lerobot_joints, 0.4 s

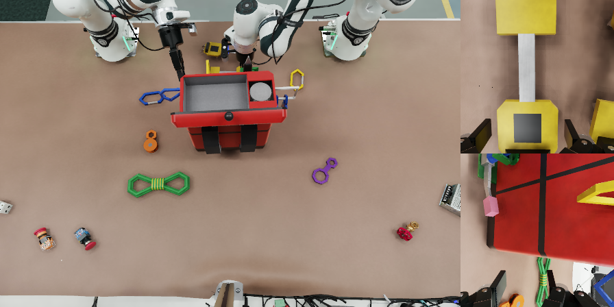R joints 90 -18 -24 -162 -101 133 50, 280 -163 202, 79 23 -57, 57 8 82, 54. L joints -63 19 -11 -140 14 159 5, 131 65 24, 0 0 -100, -100 1 0, 89. Camera 863 31 1039, -33 -2 -94, -1 100 -2
{"right_j1.pos": 90.1, "right_j2.pos": -17.9, "right_j3.pos": -23.8, "right_j4.pos": -161.6, "right_j5.pos": -101.0, "right_j6.pos": 133.0, "right_j7.pos": 49.8, "right_grip.pos": 60, "left_j1.pos": -62.6, "left_j2.pos": 19.1, "left_j3.pos": -10.6, "left_j4.pos": -140.3, "left_j5.pos": 13.9, "left_j6.pos": 159.2, "left_j7.pos": 5.3, "left_grip.pos": 99}

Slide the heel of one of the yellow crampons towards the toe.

{"right_j1.pos": 90.1, "right_j2.pos": -17.9, "right_j3.pos": -23.8, "right_j4.pos": -161.6, "right_j5.pos": -101.0, "right_j6.pos": 133.0, "right_j7.pos": 49.8, "right_grip.pos": 60, "left_j1.pos": -62.6, "left_j2.pos": 19.1, "left_j3.pos": -10.6, "left_j4.pos": -140.3, "left_j5.pos": 13.9, "left_j6.pos": 159.2, "left_j7.pos": 5.2, "left_grip.pos": 34}
